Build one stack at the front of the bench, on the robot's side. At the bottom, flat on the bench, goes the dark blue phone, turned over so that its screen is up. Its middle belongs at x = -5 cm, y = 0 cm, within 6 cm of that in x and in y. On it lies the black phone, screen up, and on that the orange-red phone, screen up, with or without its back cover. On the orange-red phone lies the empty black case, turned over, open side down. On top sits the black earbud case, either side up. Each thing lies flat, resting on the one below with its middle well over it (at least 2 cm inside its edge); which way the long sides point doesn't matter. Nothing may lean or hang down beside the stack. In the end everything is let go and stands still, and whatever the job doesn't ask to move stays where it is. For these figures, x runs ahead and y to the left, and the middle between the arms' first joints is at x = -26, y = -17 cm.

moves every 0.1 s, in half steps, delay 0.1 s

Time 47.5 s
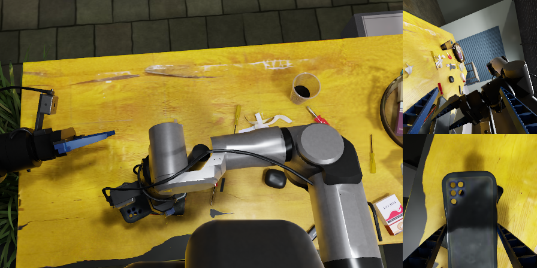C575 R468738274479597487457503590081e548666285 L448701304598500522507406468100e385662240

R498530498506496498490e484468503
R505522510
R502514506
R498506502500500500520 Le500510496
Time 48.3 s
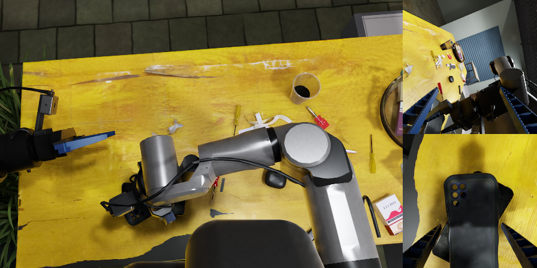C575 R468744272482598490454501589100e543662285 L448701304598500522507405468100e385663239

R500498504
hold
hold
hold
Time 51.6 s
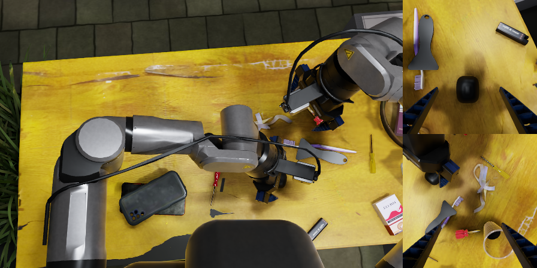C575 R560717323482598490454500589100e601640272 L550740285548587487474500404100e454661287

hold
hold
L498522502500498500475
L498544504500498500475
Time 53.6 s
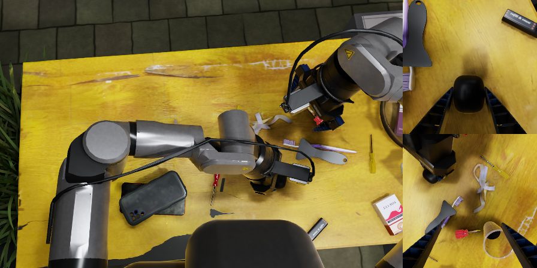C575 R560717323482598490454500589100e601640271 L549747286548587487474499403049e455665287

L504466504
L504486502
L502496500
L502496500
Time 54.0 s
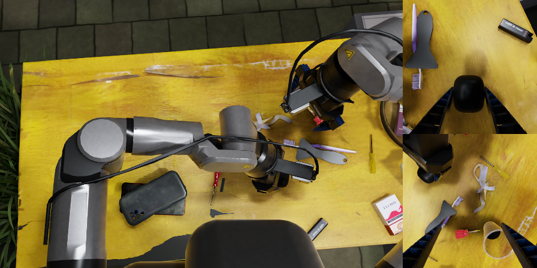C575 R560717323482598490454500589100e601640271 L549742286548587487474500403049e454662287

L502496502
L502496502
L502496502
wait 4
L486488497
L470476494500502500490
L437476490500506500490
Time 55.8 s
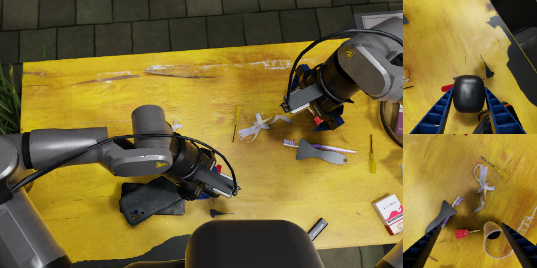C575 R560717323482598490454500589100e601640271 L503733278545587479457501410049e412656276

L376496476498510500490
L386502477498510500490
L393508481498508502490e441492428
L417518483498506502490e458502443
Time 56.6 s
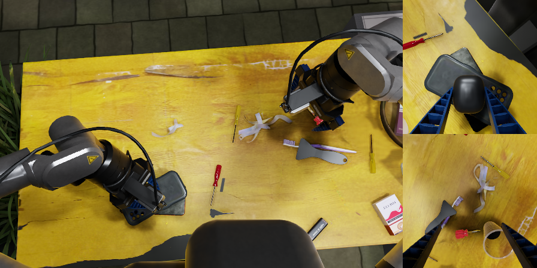C575 R560717323482598490454500589100e601640271 L468737273542587474446500416049e391652254

L502516496
L502510496498500500532
L500506496498500500533
L500504496500500500527
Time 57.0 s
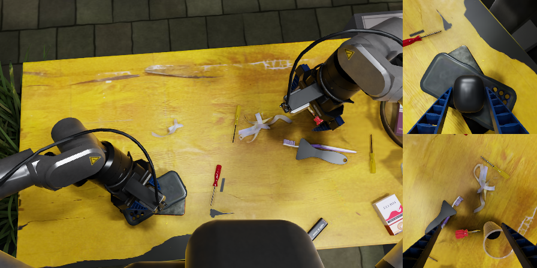C575 R560717323482598490454500589100e601640271 L468739273542587473446500416063e391653255

L500504496500500500508
L500504496
L500504496
L500502498
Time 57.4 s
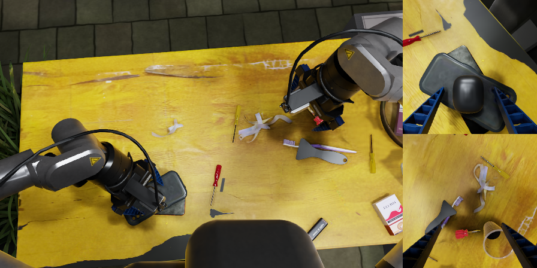C575 R560717323482598490454500589100e601640271 L468740272542587473446500416080e391653255

hold
hold
L500480500500500500521
L500460500500500500521
L475444510502500500511
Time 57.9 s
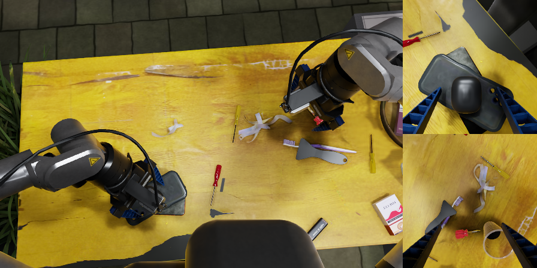C575 R560717323482598490454500589100e601640271 L468737272542587473446499416094e391652254

L449440513
L423452521
L409464522
L415476520
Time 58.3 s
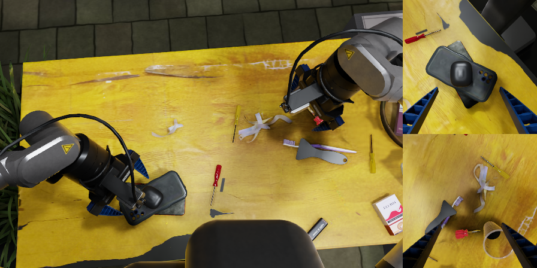C575 R560717323482598490454500589100e601640271 L456727274542587473445500416100e388644247

L427484517
L445488512
L458492509
L478494505
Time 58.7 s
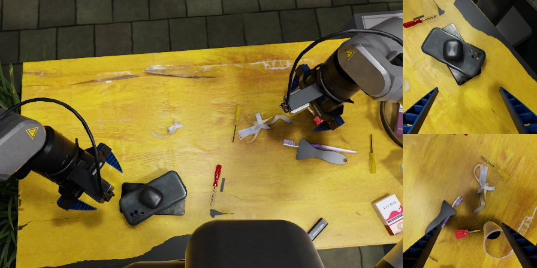C575 R560717323482598490454500589100e601640271 L441724277542587473446500416100e386640241

L492498503
hold
hold
hold
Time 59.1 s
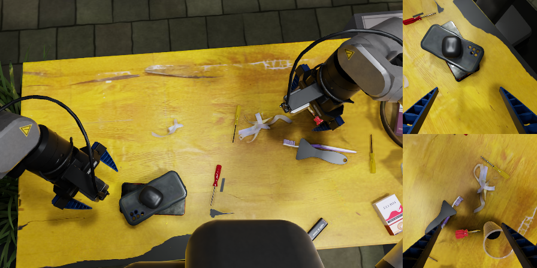C575 R560717323482598490454500589100e601640271 L440724277542587473446500416100e386640240

hold
hold
hold
hold
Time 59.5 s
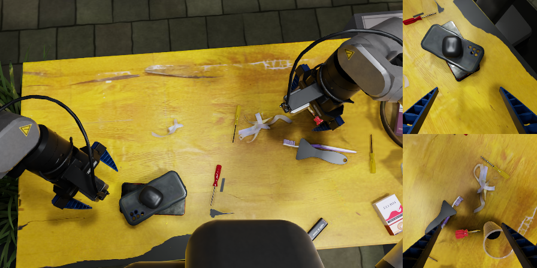C575 R560717323482598490454500589100e601640271 L440724277542587473446500416100e386640240

hold
hold
hold
hold
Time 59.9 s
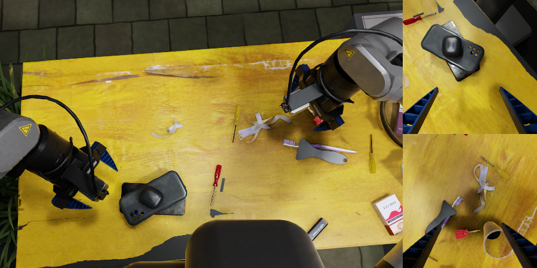C575 R560717323482598490454500589100e601640271 L440724277542587473446500416100e386640240

hold
hold
hold
hold
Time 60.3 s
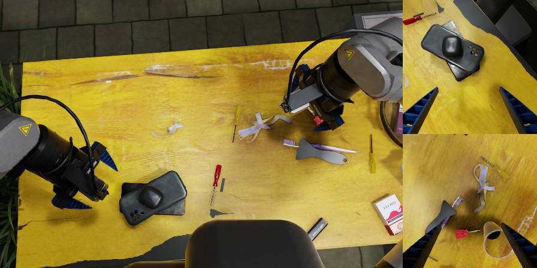C575 R560717323482598490454500589100e601640271 L440724277542587473446500416100e386640240

done
